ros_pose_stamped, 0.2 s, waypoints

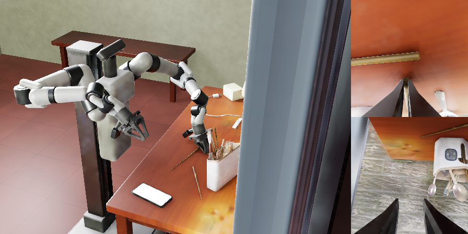R 333 -259 253, 78 -2 -63, -3 100 -7, 29. L 462 85 14, 39 -16 -91, 38 92 1, 5. Base. Camera 1036 -1514 1133, -36 80 -49, 91 41 0
right_pose: {position: {x: 0.3332, y: -0.2591, z: 0.2529}, orientation: {x: -0.027, y: 0.902, z: -0.026, w: 0.429}}
right_gripper: {position: 0.0286}
left_pose: {position: {x: 0.4624, y: 0.0850, z: 0.0135}, orientation: {x: 0.191, y: 0.957, z: -0.040, w: 0.214}}
left_gripper: {position: 0.0050}
base: {forward: 0.0000, left: 0.0000, turn_left: 0.000}

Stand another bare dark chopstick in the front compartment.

right_pose: {position: {x: 0.3334, y: -0.2582, z: 0.2531}, orientation: {x: -0.032, y: 0.902, z: -0.023, w: 0.430}}
right_gripper: {position: 0.0289}
left_pose: {position: {x: 0.4572, y: 0.0909, z: 0.0701}, orientation: {x: 0.096, y: 0.975, z: -0.087, w: 0.180}}
left_gripper: {position: 0.0000}
base: {forward: 0.0000, left: 0.0000, turn_left: -0.001}
